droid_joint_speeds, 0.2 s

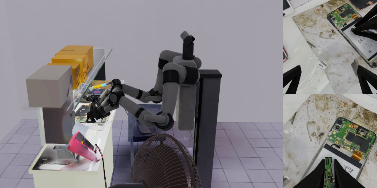R joints -6 1 -20 -114 -14 76 -22, 596 -22 30, 58 32 -75, 49 -87 0, 14. L joints -12 35 -17 -127 34 65 -7, 559 91 71, 57 -44 -70, -61 -79 0, 83. Torso joints 677. Base. Camera 269 1701 810, 1 -94 -34, -100 -1 0

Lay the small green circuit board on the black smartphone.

[0.01, 0.00, 0.00, 0.01, 0.00, 0.00, 0.00, 1.00, 0.00, 0.00, 0.00, 0.00, 0.00, 0.00, 0.00, 0.06, 0.000, 0.000, 0.000, 0.00]
